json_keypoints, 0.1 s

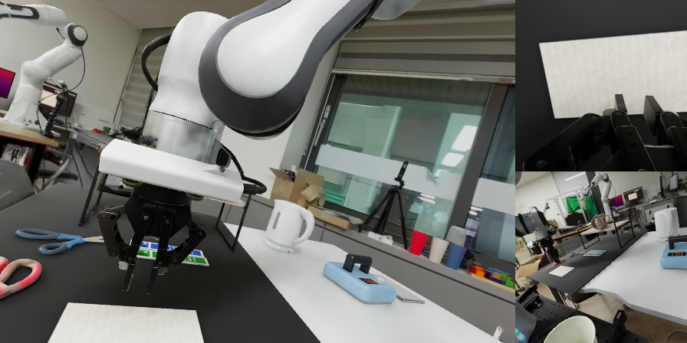R 396 333 79, 1 -4 -100, 18 98 -4, 25. Camera 50 397 264, 88 -47 0, -44 -84 30
{"arm": {"points": [394.7, 337.8, 198.4, 392.3, 310.5, 79.4, 400.4, 354.8, 77.7]}}

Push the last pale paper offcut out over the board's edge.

{"arm": {"points": [396.8, 387.3, 182.6, 394.6, 358.5, 63.9, 399.6, 403.5, 61.6]}}
